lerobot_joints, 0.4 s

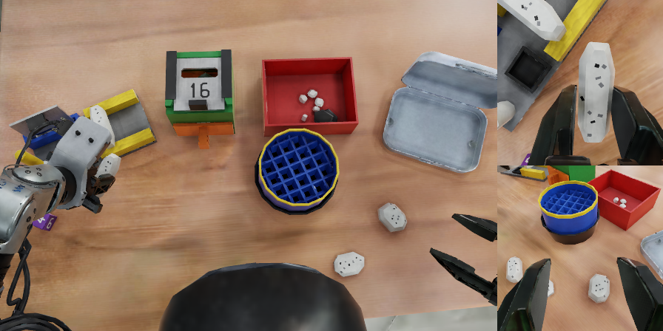R joints 45 -49 -44 -23 53 3 69, 147 -237 157, 59 70 -40, 73 -67 -9, 49. L joints -39 78 -17 -13 -62 75 -18, 268 233 59, 32 -21 -92, -53 -85 0, 24. Camera 113 16 689, 25 -1 -97, -4 -100 0
{"right_j1.pos": 44.9, "right_j2.pos": -48.7, "right_j3.pos": -44.1, "right_j4.pos": -23.1, "right_j5.pos": 52.6, "right_j6.pos": 2.6, "right_j7.pos": 69.0, "right_grip.pos": 60, "left_j1.pos": -38.5, "left_j2.pos": 77.8, "left_j3.pos": -17.2, "left_j4.pos": -13.0, "left_j5.pos": -62.3, "left_j6.pos": 74.6, "left_j7.pos": -17.6, "left_grip.pos": 30}

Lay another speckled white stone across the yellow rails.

{"right_j1.pos": 44.9, "right_j2.pos": -48.7, "right_j3.pos": -44.1, "right_j4.pos": -23.1, "right_j5.pos": 52.6, "right_j6.pos": 2.6, "right_j7.pos": 69.0, "right_grip.pos": 62, "left_j1.pos": -42.6, "left_j2.pos": 72.9, "left_j3.pos": -14.3, "left_j4.pos": -7.8, "left_j5.pos": -64.1, "left_j6.pos": 76.6, "left_j7.pos": -11.4, "left_grip.pos": 0}
